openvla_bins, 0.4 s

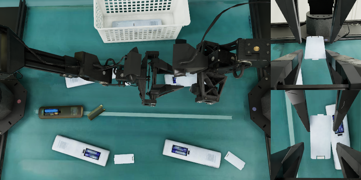R 156 -25 674, -28 22 93, 8 -96 26, 39. L 121 -26 686, 100 7 -2, -7 96 -26, 27. Camera 809, 0 -26 -96

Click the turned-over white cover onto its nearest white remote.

128 128 128 128 129 126 123 128 128 128 128 128 128 95
